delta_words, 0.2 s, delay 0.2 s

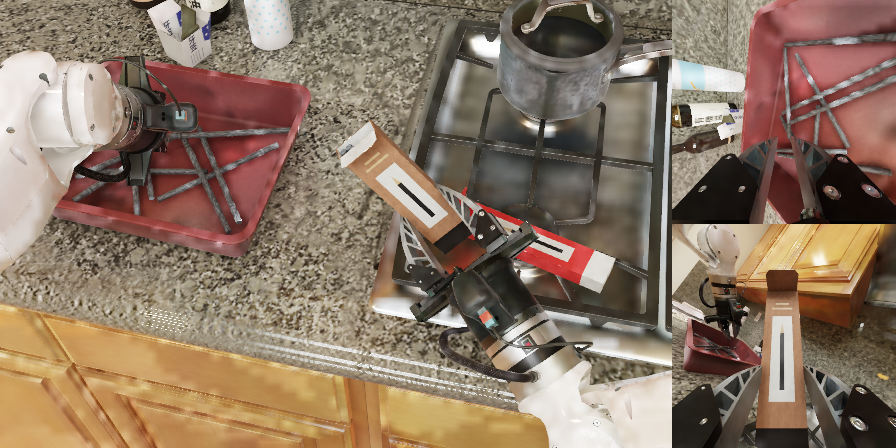R 45 694 545, -51 -26 82, 79 -53 33, 46. L -271 746 734, 9 77 63, -3 63 -77, 17. Camera 839, -6 79 60, 100 7 0

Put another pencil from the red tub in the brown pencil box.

R right 0 tipaway 0 close 14 L left 10 down 18 away 12 tipnear 3 ccw 2 tipright 3 open 1
